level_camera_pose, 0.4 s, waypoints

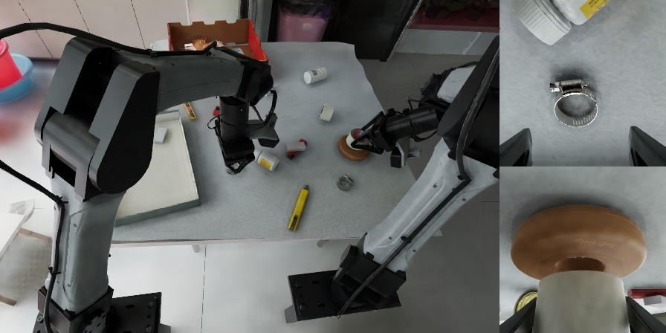R 329 506 457, -48 81 34, -59 -1 -80, 53. L -10 504 374, 0 100 0, 29 0 -96, 65. Camera 556, 5 82 57, 100 -6 0
R582627364452581534441499420053 L498626343500600500529500404065

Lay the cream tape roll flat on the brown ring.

R582628364453581534441499419042 L497632345500600500529500404065
